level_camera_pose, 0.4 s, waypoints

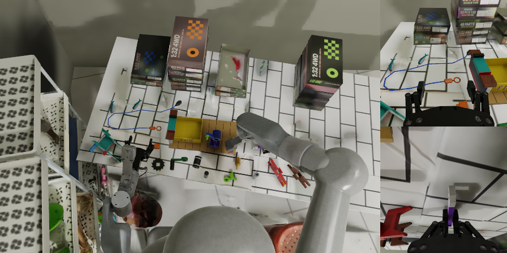R 336 1217 413, 44 90 5, -10 -1 99, 7. L -168 1111 394, 14 27 95, 99 0 -15, 69. Camera 1236, 1 93 38, 100 -2 0
R584804353544590505490499599007 L458778348514527595599500485069

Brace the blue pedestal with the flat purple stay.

R584796354543590505491499600000
